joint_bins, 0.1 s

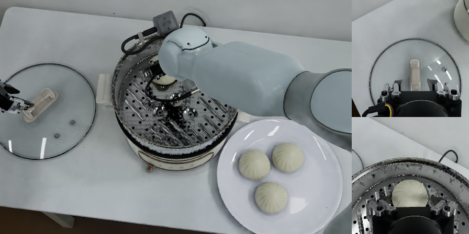R joints 36 82 -99 69 135 -29 23, 636 48 166, 37 20 -91, 50 -86 1, 89. L joints -47 -37 127 -80 -92 14 19, 543 389 111, 34 -24 -91, -57 -82 0, 54. Camera 112 -37 1138, 38 4 -92, 11 -99 0

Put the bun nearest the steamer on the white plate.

128 128 128 128 128 128 128 255 128 128 128 128 128 128 128 159
